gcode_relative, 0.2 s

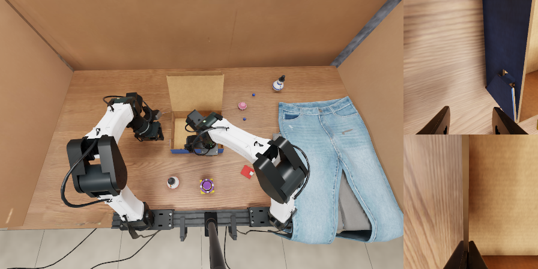R 274 -1 64, 0 0 -100, 100 -2 0, 2. L 321 213 82, -10 -34 -93, -13 -93 35, 34. Camera 43 25 826, 36 0 -93, -3 -100 -1

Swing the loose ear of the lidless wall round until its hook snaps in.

T1 G91 G1 X0.0 Y0.0 Z0.0 A0.0 B0.0 C0.0 S0.0
T2 G91 G1 X-0.5 Y-0.2 Z-1.0 A0.0 B0.0 C0.0 S34.3
